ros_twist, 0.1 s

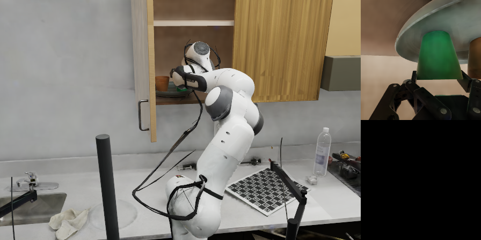R 742 -262 592, 85 -7 -52, 8 100 -1, 77. Camera -786 341 907, 88 -35 -32, -36 -93 0

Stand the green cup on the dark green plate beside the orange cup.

twist: {linear: {x: 0.000, y: 0.000, z: 0.000}, angular: {x: 0.00, y: 0.00, z: 0.00}}
gripper: {position: 0.088}
